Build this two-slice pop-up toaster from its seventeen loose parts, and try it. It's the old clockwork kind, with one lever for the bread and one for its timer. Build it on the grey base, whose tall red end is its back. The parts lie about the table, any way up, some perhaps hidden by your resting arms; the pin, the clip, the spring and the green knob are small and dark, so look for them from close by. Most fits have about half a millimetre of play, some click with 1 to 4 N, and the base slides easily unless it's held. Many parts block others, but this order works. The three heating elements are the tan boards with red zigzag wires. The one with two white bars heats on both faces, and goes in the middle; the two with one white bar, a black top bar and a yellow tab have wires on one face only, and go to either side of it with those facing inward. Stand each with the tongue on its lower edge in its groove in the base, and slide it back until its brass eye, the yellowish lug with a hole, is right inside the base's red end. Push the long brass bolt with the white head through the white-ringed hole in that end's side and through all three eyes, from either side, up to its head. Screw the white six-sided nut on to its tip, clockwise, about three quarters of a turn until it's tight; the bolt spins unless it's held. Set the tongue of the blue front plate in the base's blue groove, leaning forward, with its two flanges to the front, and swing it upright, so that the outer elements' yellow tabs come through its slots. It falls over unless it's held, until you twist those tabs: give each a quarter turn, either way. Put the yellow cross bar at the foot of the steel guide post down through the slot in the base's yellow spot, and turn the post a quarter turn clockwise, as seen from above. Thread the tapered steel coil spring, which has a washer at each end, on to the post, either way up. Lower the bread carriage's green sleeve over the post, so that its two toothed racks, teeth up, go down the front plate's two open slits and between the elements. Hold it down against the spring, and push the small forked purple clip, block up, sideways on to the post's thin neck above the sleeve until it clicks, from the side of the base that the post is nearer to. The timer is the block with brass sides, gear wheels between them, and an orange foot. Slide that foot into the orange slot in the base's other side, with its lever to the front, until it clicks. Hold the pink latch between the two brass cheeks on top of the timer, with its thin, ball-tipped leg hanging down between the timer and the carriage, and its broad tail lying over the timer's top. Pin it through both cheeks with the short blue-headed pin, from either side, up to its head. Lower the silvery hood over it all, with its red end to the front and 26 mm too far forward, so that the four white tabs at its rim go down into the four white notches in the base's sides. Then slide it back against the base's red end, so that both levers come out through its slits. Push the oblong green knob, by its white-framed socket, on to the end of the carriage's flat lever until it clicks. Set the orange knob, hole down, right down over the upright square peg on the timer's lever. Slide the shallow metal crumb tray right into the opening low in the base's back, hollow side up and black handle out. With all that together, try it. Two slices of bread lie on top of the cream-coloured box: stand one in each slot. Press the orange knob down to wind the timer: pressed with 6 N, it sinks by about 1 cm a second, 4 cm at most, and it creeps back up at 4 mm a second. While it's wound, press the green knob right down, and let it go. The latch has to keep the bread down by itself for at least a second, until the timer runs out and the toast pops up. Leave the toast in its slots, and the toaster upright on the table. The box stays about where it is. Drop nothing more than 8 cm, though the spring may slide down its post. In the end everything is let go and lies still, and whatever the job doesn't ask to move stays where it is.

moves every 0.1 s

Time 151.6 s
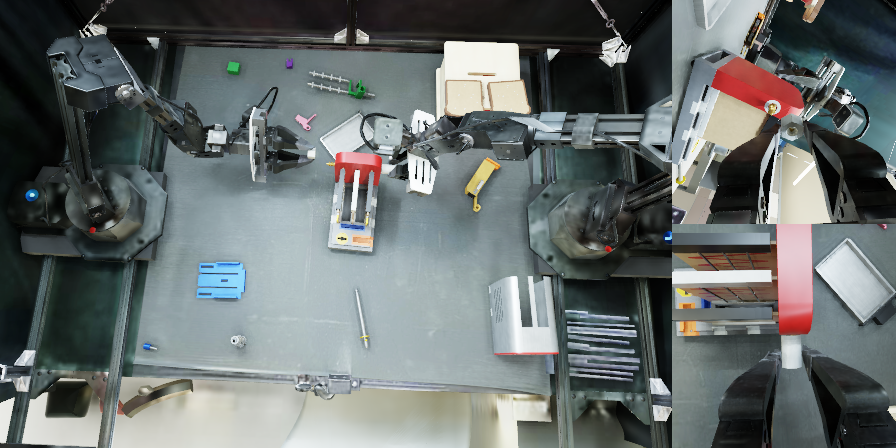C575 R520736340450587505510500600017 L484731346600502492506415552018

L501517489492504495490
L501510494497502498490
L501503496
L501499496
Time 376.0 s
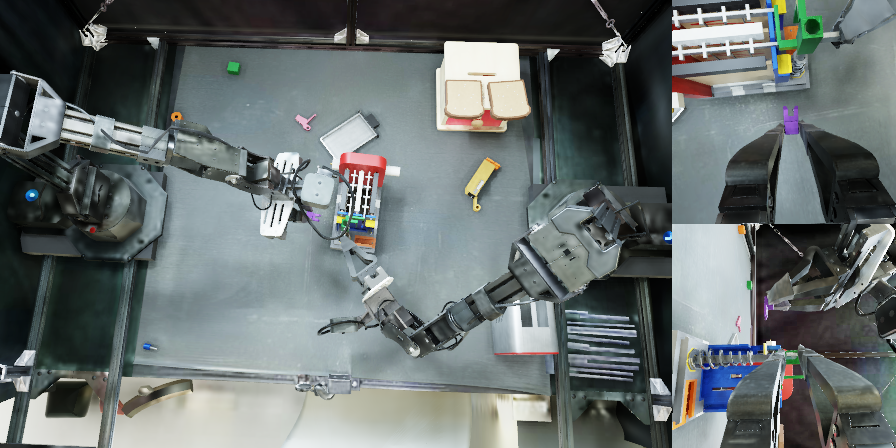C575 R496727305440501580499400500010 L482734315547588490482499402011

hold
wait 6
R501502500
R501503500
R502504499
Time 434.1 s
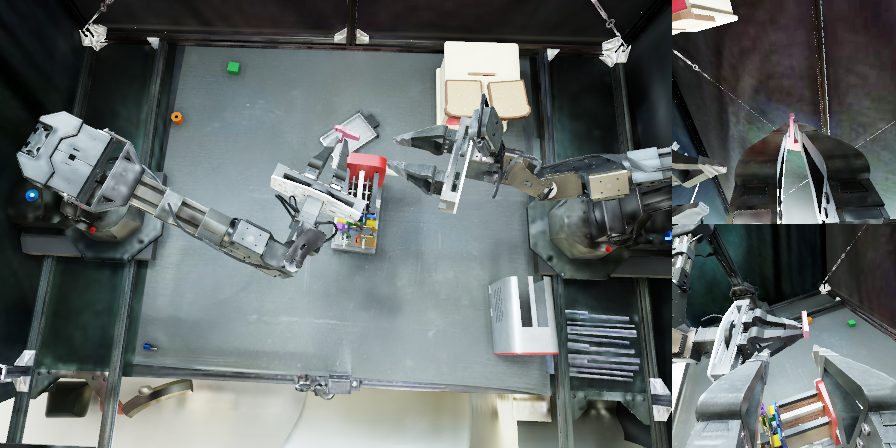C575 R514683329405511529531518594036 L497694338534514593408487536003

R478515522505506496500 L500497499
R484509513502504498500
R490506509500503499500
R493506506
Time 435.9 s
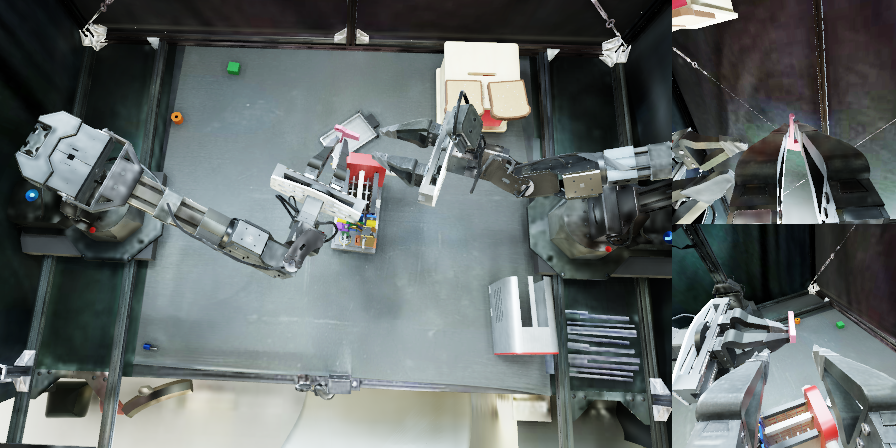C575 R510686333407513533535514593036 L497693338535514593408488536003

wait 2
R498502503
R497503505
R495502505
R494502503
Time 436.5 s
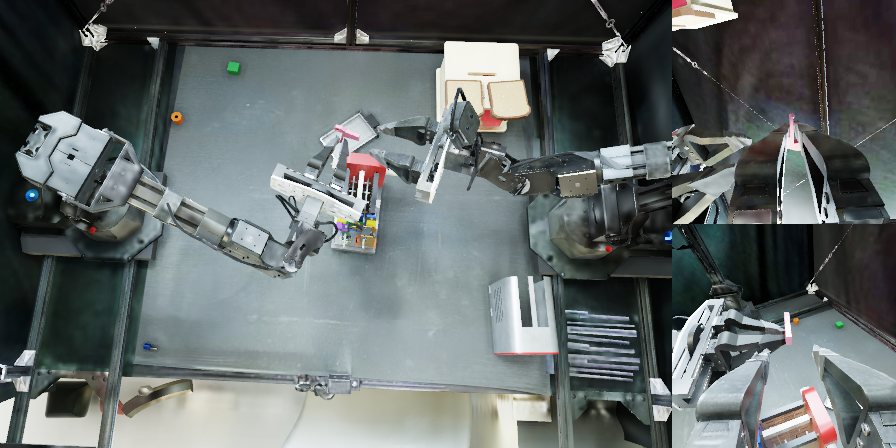C575 R509687335407513534536515592036 L497693338535514593408488536003

R492501502
R492501502
R492501502
R492501502
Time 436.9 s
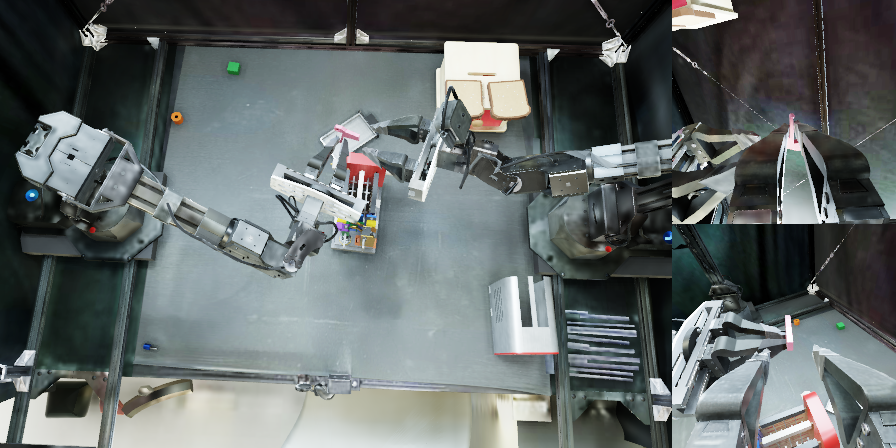C575 R506687336407513534535515592036 L497693338535514593408488536003

R495500501
R498500501
hold
hold
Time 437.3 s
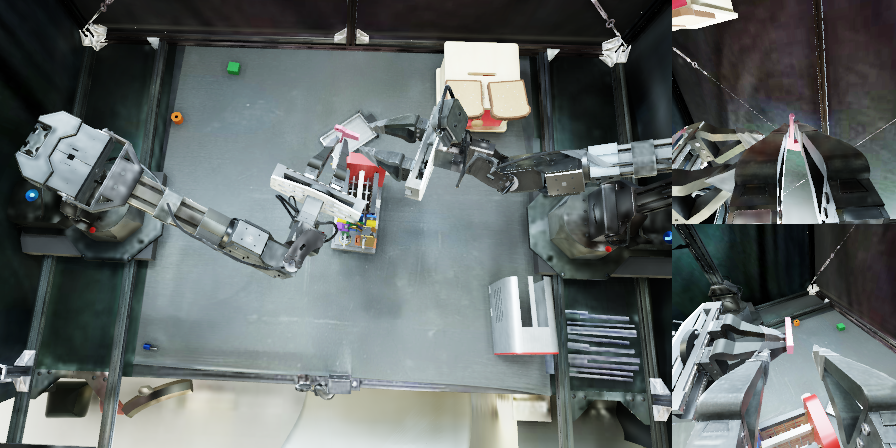C575 R505687336407513534535514592036 L497693338535514593408488536003

hold
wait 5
R498500500500499500500
R496501501
R494502502
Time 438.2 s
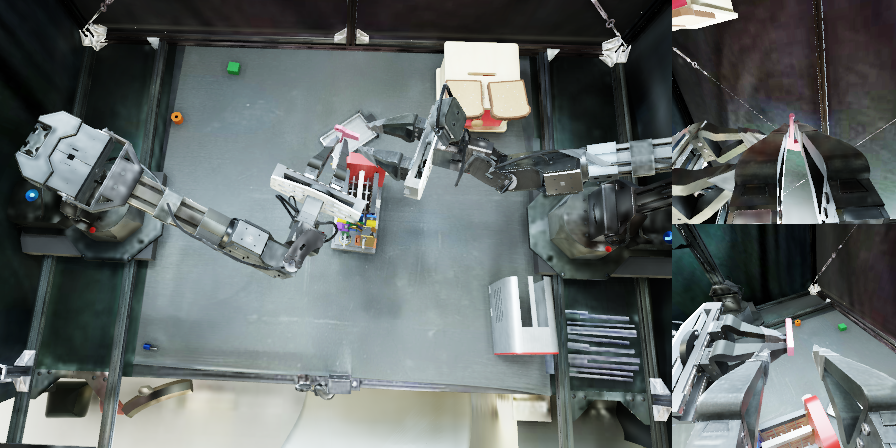C575 R504687336406513533534515593036 L497693338535514593408488536003

R492501502
R492501502
R492501503
R493501502
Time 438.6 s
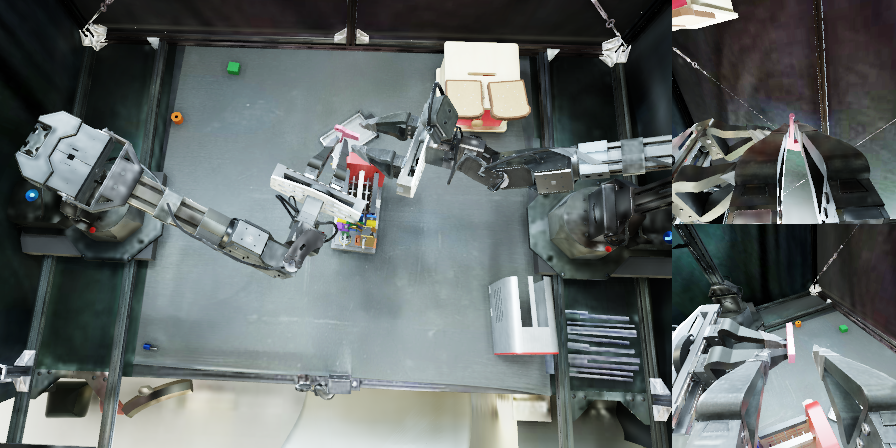C575 R502688337406513533534515593036 L497693338535514593408488536003

R495501501
R497500500
hold
hold
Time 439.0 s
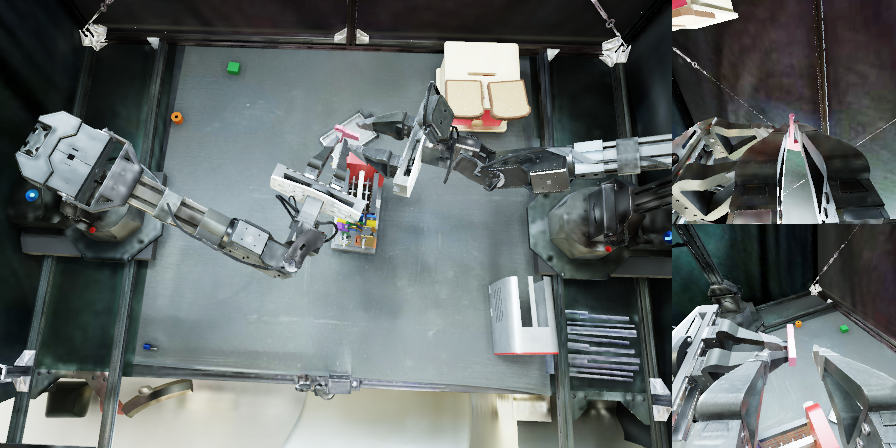C575 R500688337406513533534514593036 L497693338535514593408488536003

hold
R500499500500500501464
R500499501500500501464
R500499501500500500478
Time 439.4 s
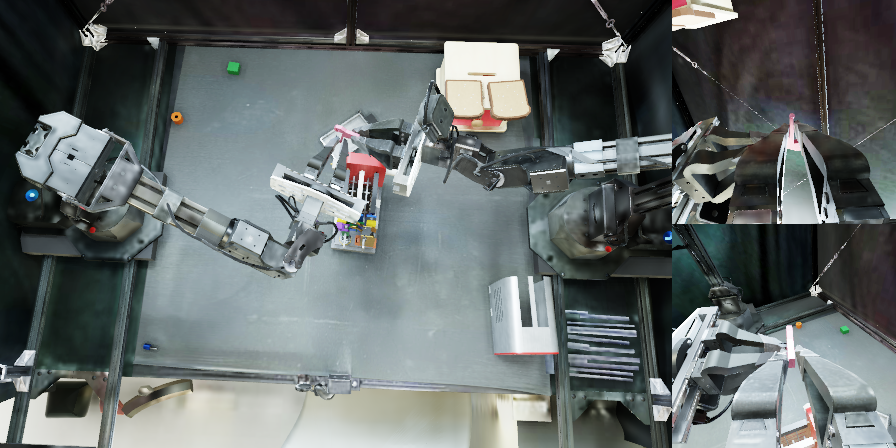C575 R500688338406513533534515593005 L497693338534514593408488536003

R500501500500500500495
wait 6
L500500500500500501514
L500500500500500501513
L499498495500500500510
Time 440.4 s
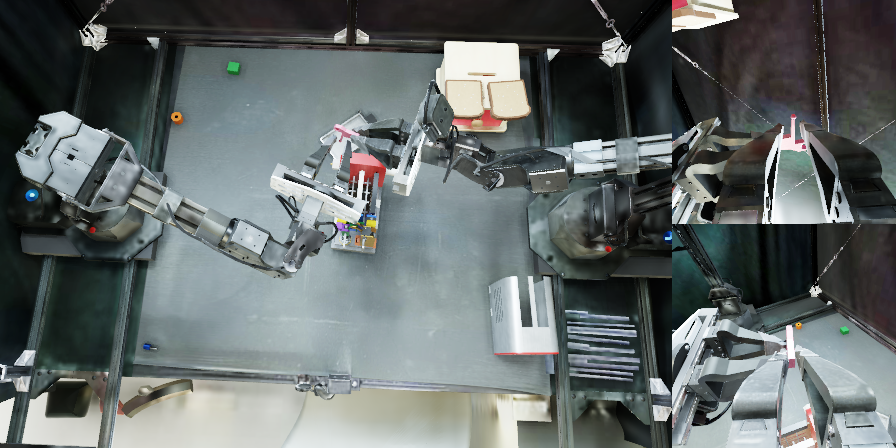C575 R500688338406512533534515593005 L497693338535514593408488536013

L497496489499500499500
L496495484
L494495482
L494497482
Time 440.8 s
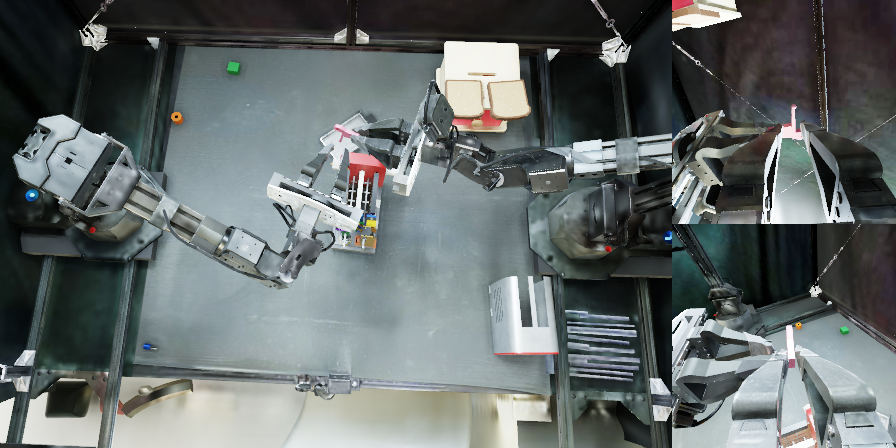C575 R500688338406512533534515593005 L496692333535514593408489537014

L494497483
R503509488501497498496 L486503479493500495500
R506518476502494496496 L477509475487501490500
R510529458504490494496 L465518465477500484500
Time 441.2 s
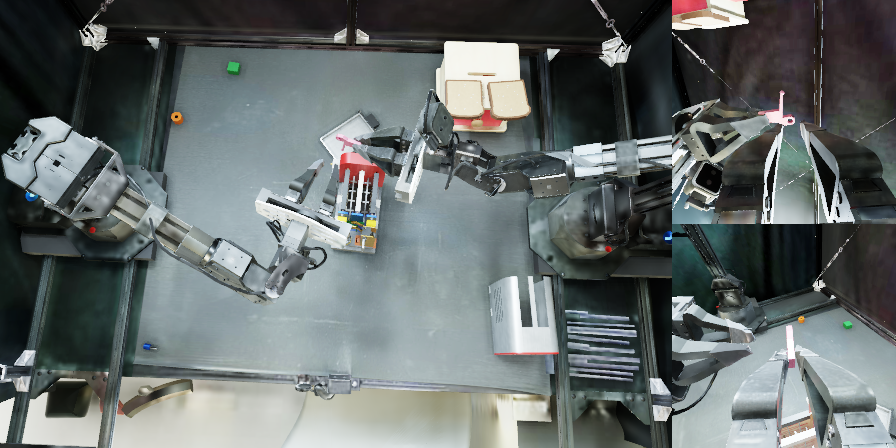C575 R501692333406515529531513594005 L490693326537521590407502537014

R514535447506488493496 L457524457469500481500
R516539448507488493496 L450530453465497481500
R516540454507489493496 L446533453463495483500
R513540467506491494496 L443536455463492486517
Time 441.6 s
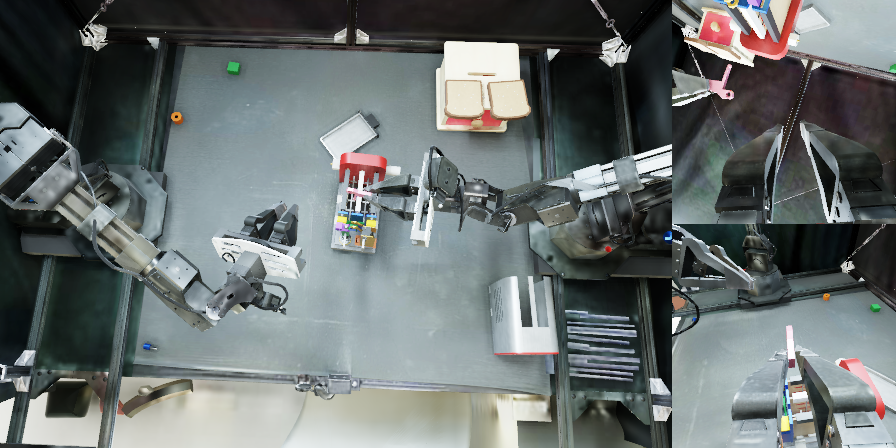C575 R506705316404521517519504598005 L474703310543548576411539525018

R510538475505493495496 L442537456464491488517
R505531484503495497496 L441538457465488491510
R502525489502496499496 L440538458466486493500
R501516494 L439538459468483496500
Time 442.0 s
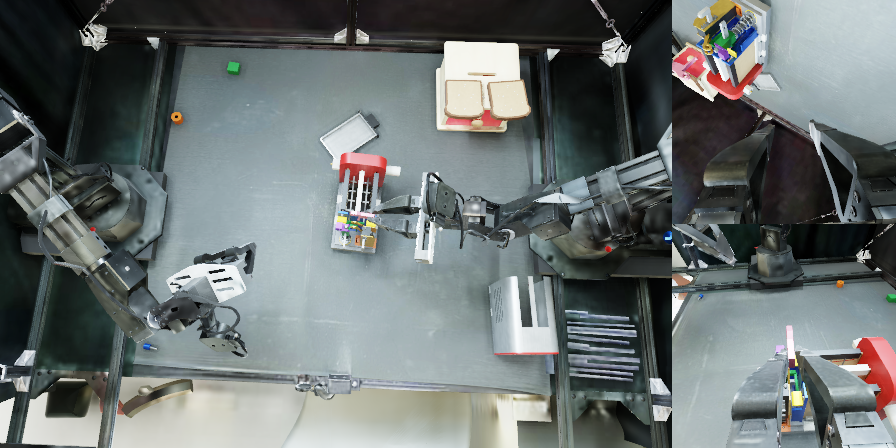C575 R507714311404523513514501599005 L456713296542570558416554495031

R501508496 L439538460468481498500
R501503497 L439538459470478501500
R502503497 L438537459471477503500
R502503498 L439537458473474506500
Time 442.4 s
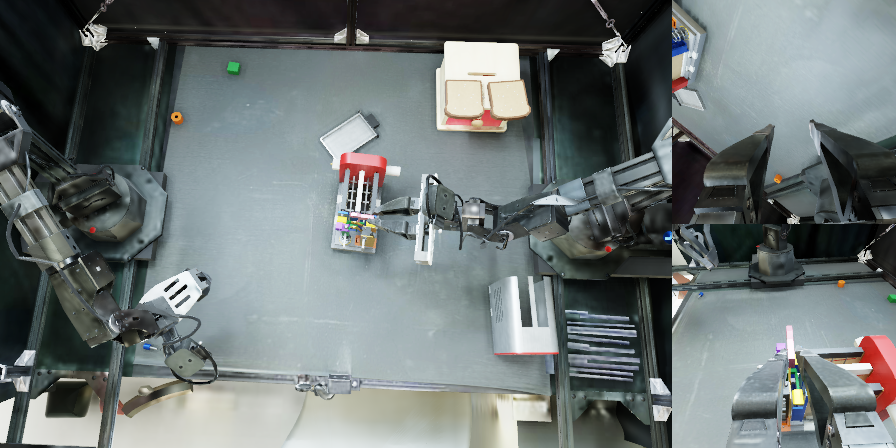C575 R507715311404523513513500599005 L436724282532588535425546453031

R501502498 L440536455473472507500
R501502498 L442536457476469509500
R501502498 L444535458479469511500
R502503498 L449535464484471511500
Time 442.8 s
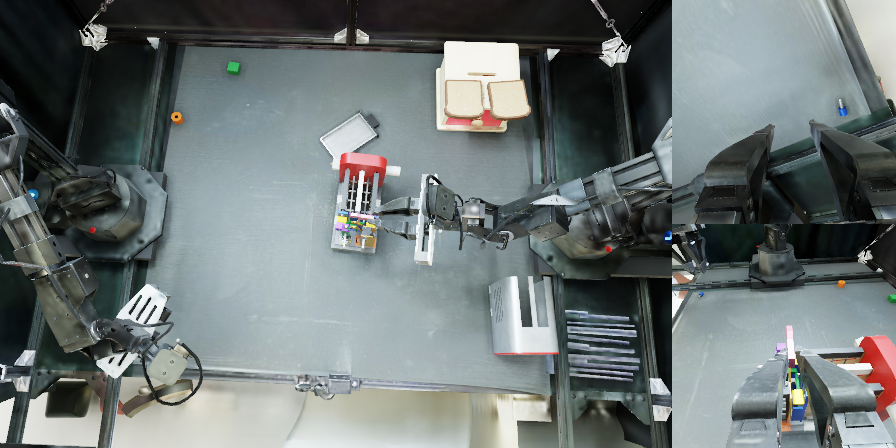C575 R507715311403523513513500599005 L414736264513599510451516414031

R501502498 L454536469487473511500
R502503498 L463536479492479510500
R501502498 L471536486495484508500
R501502498 L481532494498490506500
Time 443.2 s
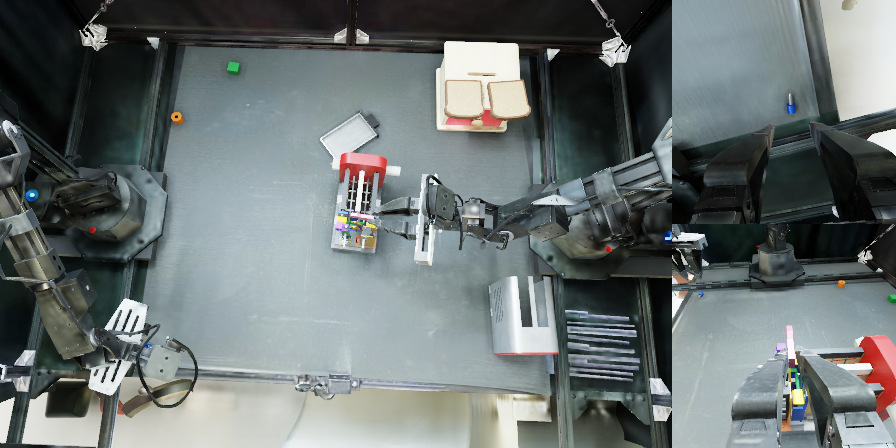C575 R507715311403523513513500599005 L403746255503600499472500404031

R502503498 L488529500500494504500
R501502498 L492521504502497503500
R501502498 L494514505503498502500
R501502498 L495509505503499502500
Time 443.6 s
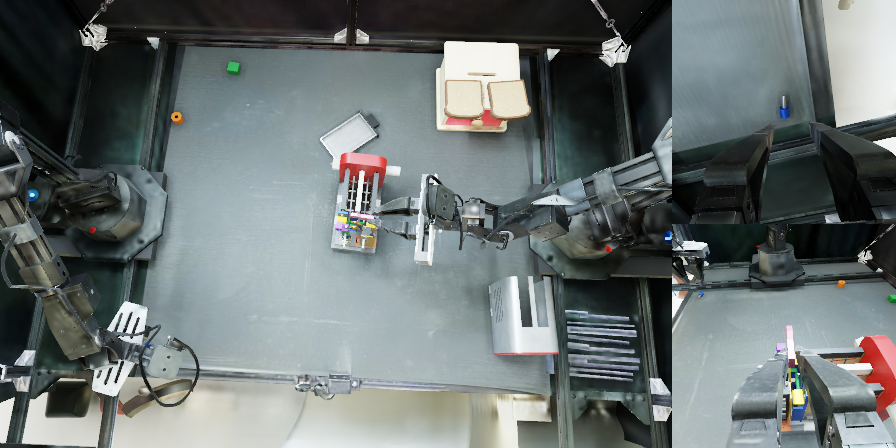C575 R507715311403523513513500599005 L402750254502600498475498403031

R502503498 L495509505503499502500
R501502498 L495508505503499502500
R501502498 L495508506503499502500
R501502499 L495508505502499502500
R501502499 L495507505502499502500
R501502499 L495507505503499502500
R501502499 L496507505503499502500
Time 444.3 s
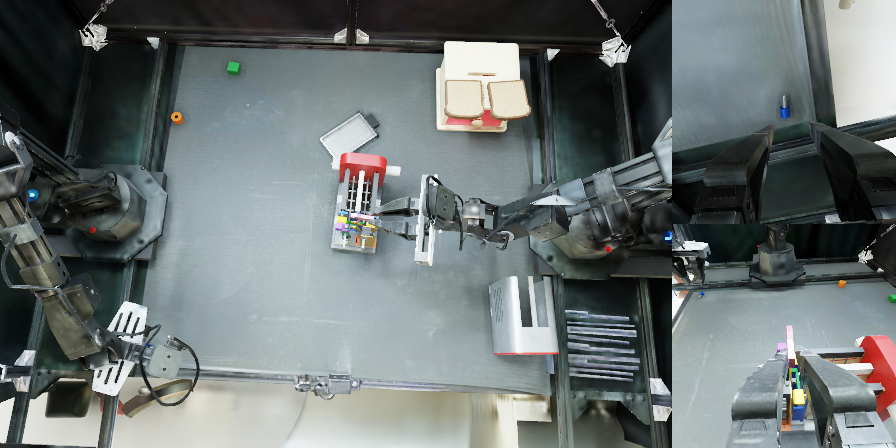C575 R507716311403523512513500599005 L402750255502600498475498403031

R501502499 L496507505503499502500
R501502499 L496507504502499502500
R501502499 L496507504502499502500
L496507505502500502500
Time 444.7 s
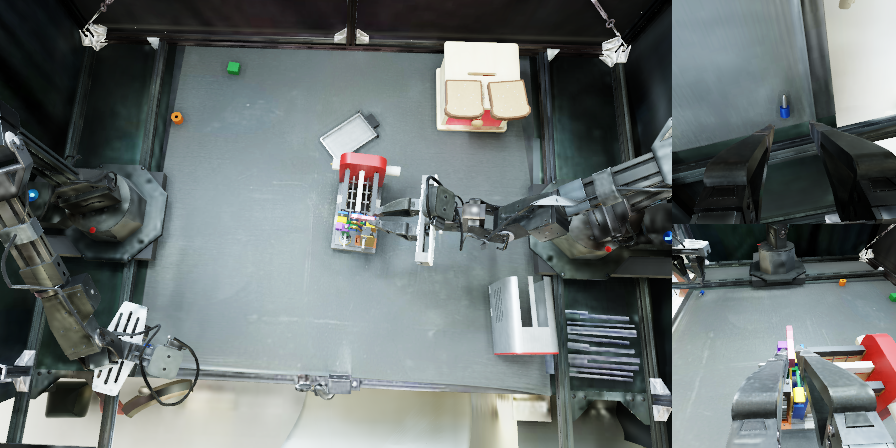C575 R508716311404524512512500599005 L402750254501600498475498403031

L496507505503500502500
L496507505503499502500
L496507505503499502500
L496507505502499502500
L496507504
L496507505503500502500
L496507505503500502500
L497507505
L497507504
L497507504
L496509505502501501500
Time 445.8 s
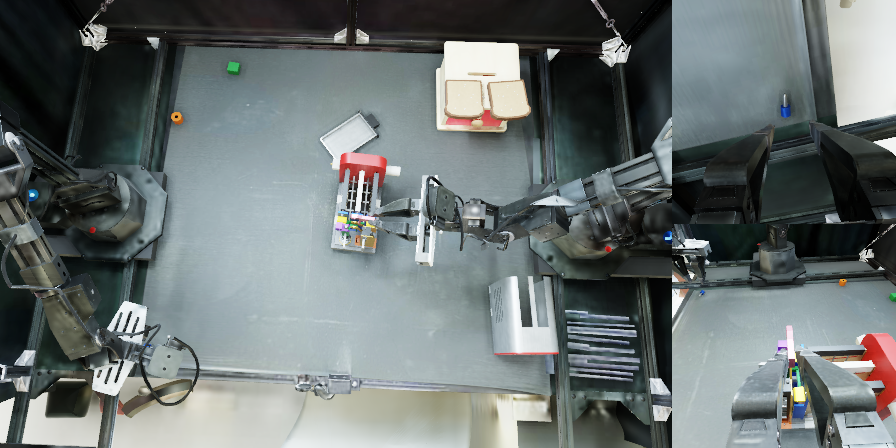C575 R508716310404523512512500599005 L402750255501600498475498403031

L496511505
L496513505502502501500
L495514506503501502500
L495514505503501502500
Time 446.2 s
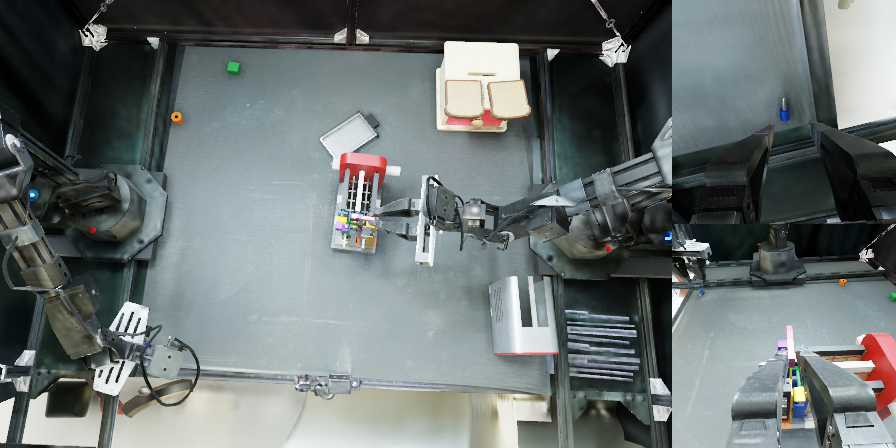C575 R508716310404523512512500599005 L402752254502600497474498403031

L495514506503500502500
L495514506503500502500
L495514506503500502500
L495512506503500502500
